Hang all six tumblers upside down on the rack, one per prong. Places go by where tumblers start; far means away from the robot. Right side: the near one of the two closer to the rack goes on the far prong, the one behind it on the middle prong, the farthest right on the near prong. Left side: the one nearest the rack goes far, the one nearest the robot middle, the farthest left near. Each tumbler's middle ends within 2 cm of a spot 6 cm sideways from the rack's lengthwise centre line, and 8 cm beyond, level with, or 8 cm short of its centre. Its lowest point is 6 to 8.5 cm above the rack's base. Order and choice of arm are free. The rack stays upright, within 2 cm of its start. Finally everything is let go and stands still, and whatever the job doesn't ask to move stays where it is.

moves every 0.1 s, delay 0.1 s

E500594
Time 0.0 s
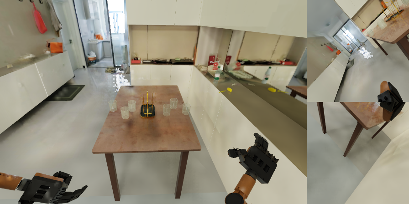C530 R624660395483570570402494481150e627632285 L373687368471538588595505530151e361636273 E500532

E500594
E500547
E500509
hold
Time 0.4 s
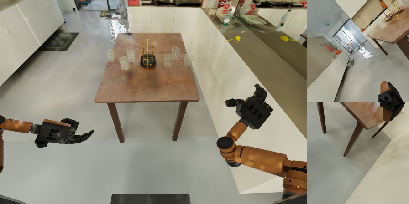C548 R625655392483570570402494482150e628627283 L375682368471538588596505529151e361632273 E500549

hold
R500500500500500500460 L500500500500500500460
R500500500500500500460 L500500500500500500460
R500500500500500500495 L500500500500500500494
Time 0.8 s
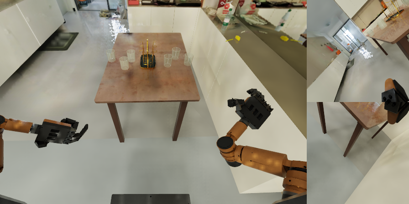C548 R625655392483570570402494482111e628627283 L375682368471538588596505529111e361631273 E500549

R500500500500500500495 L500500500500500500494
hold
hold
hold
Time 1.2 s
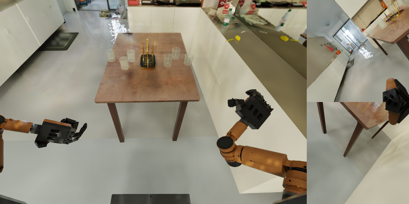C548 R625655392483570570402494482105e628627283 L375682368471538588596505529105e361631273 E500549

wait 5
R498505500499499500500e500500500
R492519498495497499500e499500499
R486537495490494497500e498500497
R482553491485491496500e498501495
R481567484481489496500e498501493
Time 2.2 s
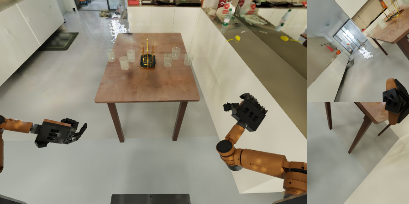C548 R621668391481578560403495476105e627627282 L375682368471538588596505529105e361632273 E500549

R483579474479488495500e497501492
R490586464477488493500e495501492
R500589455475489492500e495501490
R512586447474490491500e495501489
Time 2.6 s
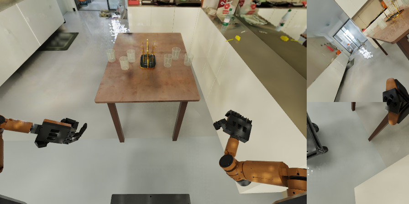C548 R615704377480595526408492461105e625628278 L375682368471538588596505529105e361631273 E500549

R524577443475492491500e496501487
R535566442477494491500e495501486
R543554445478496490500e494500485
R547539453481497491500e492500484
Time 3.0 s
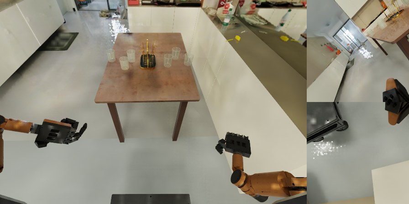C548 R628737352493599486412488455105e623628272 L375682368471538588596505529105e361631273 E500549

R546523464486497492500e493500481
R547515468487497492500e491501479
R537503481491499494500e493500482
R524495493494499496500e495500483
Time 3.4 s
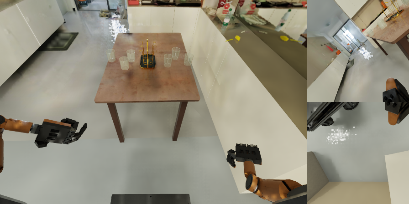C548 R647746337504594465411488456105e620628265 L375682368472538588596505529105e361631274 E500549

R516489501496500498500e496500483
R505487505498498501500e496499484
R497487507499498502500e497499485
R493488508499498502500e498499488
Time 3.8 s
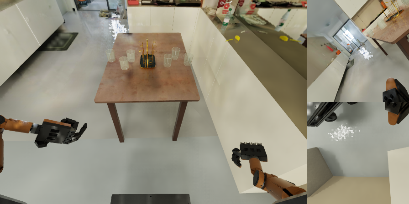C548 R653742338506591460412486455105e618628258 L375682368471538588596505529105e361631273 E500549

R490489508e498499491
R491491506501499501500e499499493
R494496503e500500496
R498498501e500500498
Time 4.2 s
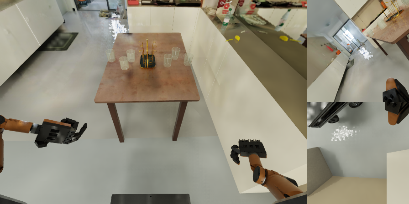C548 R649738340504592460413484454105e618628254 L375682368471538588596505529105e361631273 E500549

hold
hold
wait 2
R504497502e504500498
R515488509503499499500e508500496
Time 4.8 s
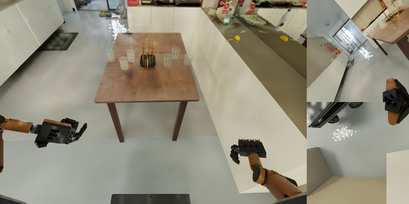C548 R649737341504592460413484454105e618628253 L375682368471538588596505529105e361631273 E500549

R526476517506499497500e513500492
R533463523508498495500e518499489
R532451530511496495500e523498485
R526441534512494495500e528497483
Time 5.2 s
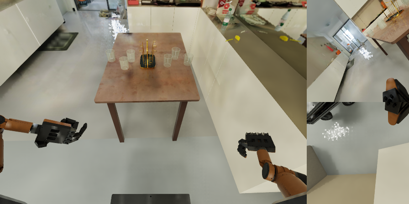C548 R660724350509595471414493450105e625627249 L375682368471538588596505529105e361631274 E500549

R511434535513491497500e531494481
R491431532513488500500e533492479
R472432525512485502500e535489478
R452438515510482504500e535486478
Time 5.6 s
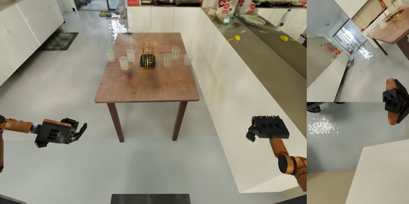C548 R660695364513599492422505437105e638624241 L375682368471538588596505529105e361631274 E500549

R436446501507480506500e535483479
R425454486504479508500e534481480
R421462473501479510500e531480482
R423470464498481510500e527480485
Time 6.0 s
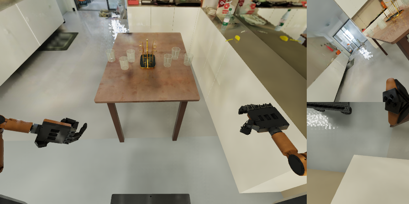C548 R630672362500600504444503417105e653617232 L375682368471538588596505529105e361631274 E500549

R432477459496483509500e522482488
R443483459496486508500e519484490
R459489466497490506500e512488492
R477494479497494504500e508493496
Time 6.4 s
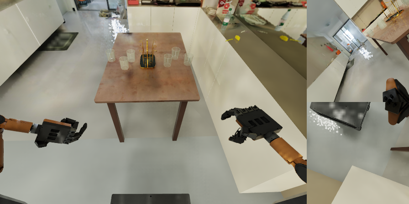C548 R602663345487599497465492407105e663610228 L375682368471538588596505529105e361631274 E500549

R493498492e504497499
hold
hold
hold
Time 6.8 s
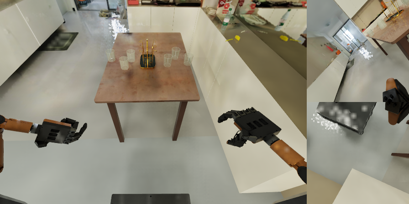C548 R598661342485599494469490405105e665608227 L375682368471538588596505529105e361631274 E500549

hold
L501500501e501500501
L503501504499498499500e502500502
L506502508498496498500e505500504
L511502512497494498500e508500507
L515502515496492497500e510500509
L518502518496492496500e512499511
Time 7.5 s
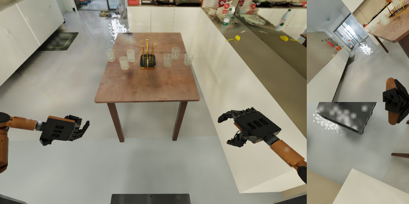C548 R598661342485599494469490405105e665608227 L378683372465542584593504536105e364631276 E500549

L522501521495490495500e514499513
L527499522494489494500e517498514
L532498524494488493500e518497516
L536496525493487492500e519496517
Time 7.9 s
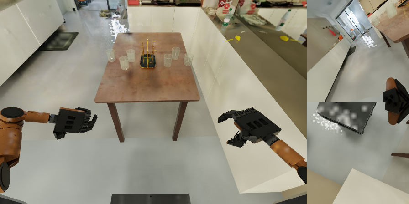C548 R598661342485599494469490405105e665608227 L388684381456553572586501552105e370630282 E500549

L541492525492487491500e521494519
L545489525492487490500e522493520
L549486524491487489500e523491520
L554481523491487488500e523489521
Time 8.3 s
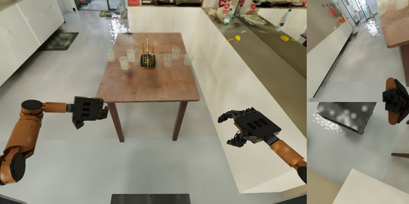C548 R598661342485599494469490405105e665608227 L406681392451569553572497569105e379628290 E500549

L557477522491487488500e523488520
L560473521490488487500e524486520
L563468519491488487500e524484520
L565463517491488486500e524483518
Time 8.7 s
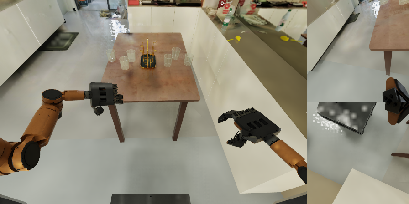C548 R598661342485599494469490405105e665608227 L431671401458585530554497584105e389622299 E500549

L566459514491490485500e524482517
L566455512492490485500e523481516
L566451509492490485500e522480514
L565447506493492485500e522479514
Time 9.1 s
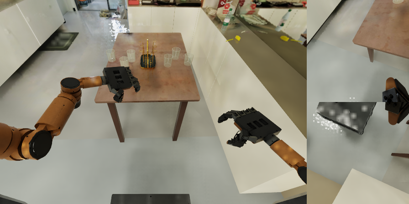C548 R598661342485599494469490405105e665608227 L460653407476597510538500593105e399614306 E500549

L563445505494493485500e521478513
L560444502494493485500e519478512
L556443500494494485500e518478510
L553443498495495485500e517479509
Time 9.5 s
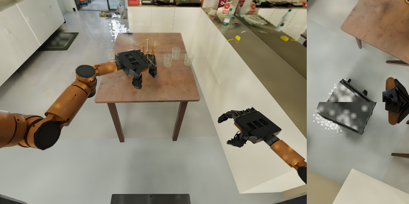C548 R598661342485599494469490405105e665608227 L488629408500600497526503597105e408605311 E500549

L549444496496495486500e515480507
L545445495497497487500e514481506
L540448493498498487500e513482505
L535452492498497488500e511484503
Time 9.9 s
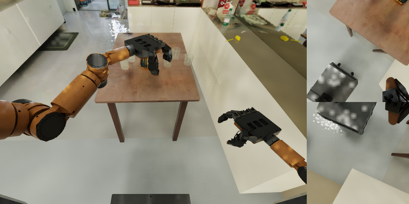C548 R599661342485599494469490405105e665608227 L509604406523597491520505598105e415596314 E500549

L530457492498498489500e509485503
L526461492499499491500e508486503
L521467493499499492500e507488502
L516474494500500494500e505491501
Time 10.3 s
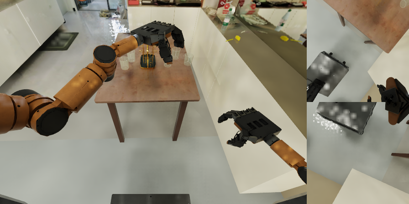C548 R598661342485599494469490405105e665608227 L521586403539591488518505598105e418590315 E500549

L511482495500500496500e504494501
L506490497e502497500
L502497499e501499500
hold
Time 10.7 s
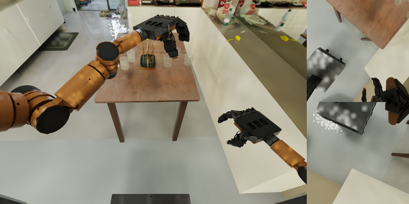C548 R598661342485599494469490405105e665608227 L525580401544589488518504598105e420588316 E500549

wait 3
B505500501
B510501501
B515501501
B519501501
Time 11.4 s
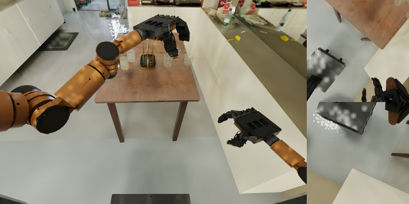C548 R598661342485599494469490405105e665608227 L525580402544589488518504598105e420588316 E500549

B521501501
B522501501
B522501501
B522501501
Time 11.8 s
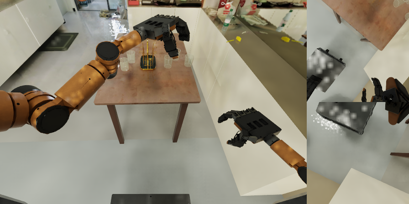C548 R601664346485599494469490405105e667611231 L528582405544589488518504598105e422590320 E500549

B522501501
B521502501
B521502501
B521502501
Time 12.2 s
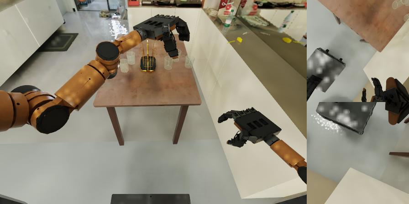C548 R600663344485599494469490405105e667610229 L527582404544589488518504598105e422590318 E500549

B521502501
B522502501
B522502501
B522502501
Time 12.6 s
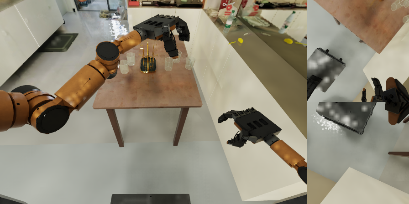C548 R597667343485599494468490406105e663614227 L524585403544589488519504598105e419593318 E500549

B522502501
B522502501
B522502501
B522502501
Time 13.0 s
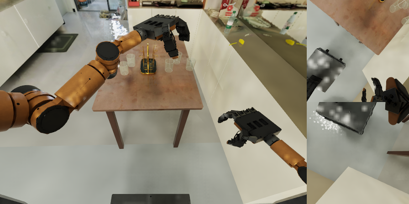C548 R599668341485599494469490405105e665615226 L525586401544589488518504598105e420594315 E500549

B521502502
B521502502
B521502501
B521502501
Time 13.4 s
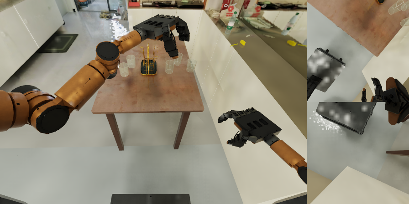C548 R598664347485599494469490405105e665611232 L525582407544589488518504598105e420591321 E500549

B522502501
B522502501
B522502501
B522502501
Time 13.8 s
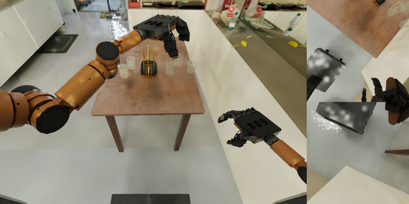C548 R605667344485599494469490405105e672614229 L532585403544589488518504598105e427594318 E500549

B522502501
B522502501
B521502501
B521502502
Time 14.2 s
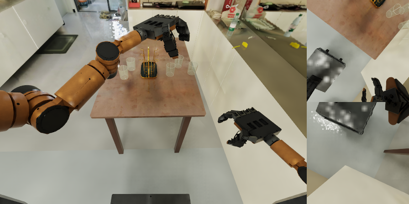C549 R601663341485599494470490405105e669610227 L527581400544589489517504599105e423589313 E500549

B521502501
B521502501
B522502501
B522502501
